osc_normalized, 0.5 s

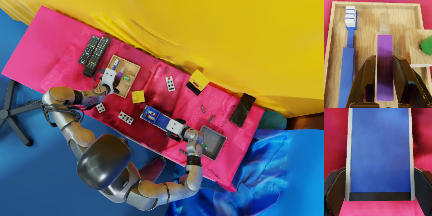R 263 -73 20, -10 60 -79, 99 17 0, 66. L 281 275 41, 69 12 -71, 21 -98 4, 18. Camera 184 -74 1131, 11 8 -99, 62 -78 0

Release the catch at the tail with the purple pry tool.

[0.000, 0.000, 0.000, 0.000, 0.000, 0.000, 0.37, -0.003, 0.000, -0.033, -0.002, 0.009, -0.004, 1.00]
